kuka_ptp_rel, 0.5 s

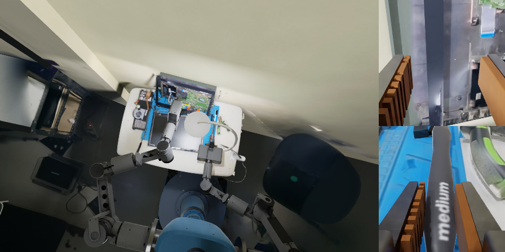R joints -54 112 -41 142 -66 -74, 511 -9 21, 94 3 -34, 3 -100 0, 13. L joints 2 68 -84 -32 63 15, 636 206 241, 87 -4 -49, -49 3 -87, 30. Camera 345 94 1329, 16 3 -99, 21 -98 0

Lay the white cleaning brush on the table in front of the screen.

R: PTP_REL {A1 -7.90, A2 -6.04, A3 -18.50, A4 -5.57, A5 -9.67, A6 -6.90}
R: GRIP(0.0)
L: GRIP(29.4)
